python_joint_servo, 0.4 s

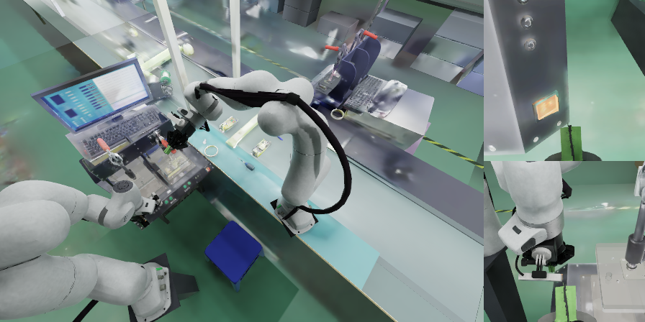R joints 21 15 6 -117 78 105 -128, 419 85 287, -37 88 -29, 92 39 -1, 0. L joints -39 -4 30 -172 37 158 26, 259 346 10, -8 20 -98, -94 -35 0, 0. Camera -204 11 1035, 47 -24 -85, -45 -89 0
right.servo_j([0.364, 0.262, 0.099, -2.038, 1.355, 1.838, -2.234])
right.gripper.move(0.000)
left.servo_j([-0.675, -0.078, 0.527, -3.003, 0.650, 2.751, 0.455])
left.gripper.move(0.000)

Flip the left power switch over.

right.servo_j([0.361, 0.303, 0.095, -2.029, 1.387, 1.875, -2.275])
left.servo_j([-0.678, -0.028, 0.527, -2.998, 0.654, 2.796, 0.444])
